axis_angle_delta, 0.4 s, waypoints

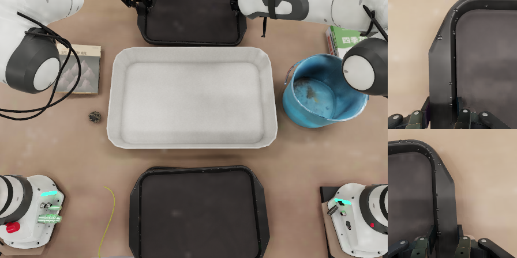R 737 -174 40, 22 9 -97, -1 -100 -10, 35. L 727 222 61, 14 2 -99, 4 -100 -1, 37. Camera 1 3 860, 28 1 -96, 2 -100 0

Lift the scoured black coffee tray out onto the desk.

right position: 0.1 0.3 -0.5; rotation: 0.12 -0.28 0.95 1.9; gripper: 0.0
left position: 0.1 0.2 -3.2; rotation: -0.48 0.24 -0.84 1.4; gripper: 0.0
